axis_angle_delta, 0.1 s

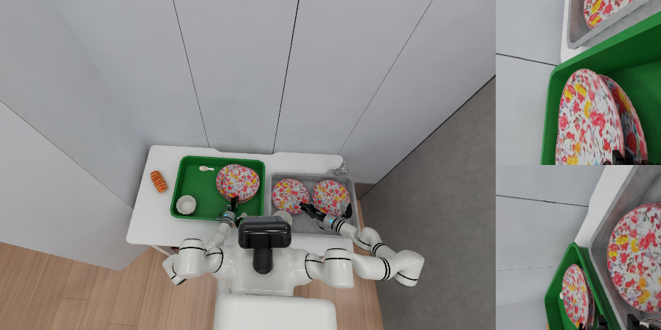R 308 -200 183, 56 70 -44, -28 -34 -90, 26. L 374 133 65, 86 -18 -48, -50 -8 -86, 2. Camera -120 48 1435, 46 3 -89, 6 -100 0

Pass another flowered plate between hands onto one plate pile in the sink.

right position: 0.0 0.0 0.0; gripper: 2.8
left position: -0.2 -0.2 1.1; rotation: 0.73 0.09 -0.67 0.4; gripper: 0.0
